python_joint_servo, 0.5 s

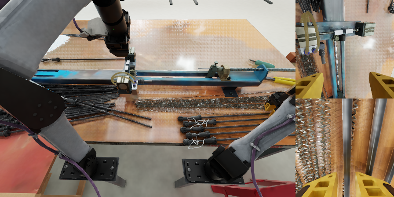R joints -53 126 96 -61 0 31, 249 -563 20, 0 1 -100, -99 -11 0, 18. L joints -26 96 116 -82 -13 -113, 347 102 305, 50 1 -87, 87 0 50, 57. Camera -82 1 551, 60 2 -80, 2 -100 -1
right.servo_j([-0.929, 2.193, 1.681, -1.062, -0.002, 0.533])
right.gripper.move(0.018)
left.servo_j([-0.456, 1.682, 2.017, -1.433, -0.233, -1.977])
left.gripper.move(0.057)

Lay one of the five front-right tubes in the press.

right.servo_j([-0.928, 2.209, 1.644, -1.016, -0.002, 0.534])
right.gripper.move(0.017)
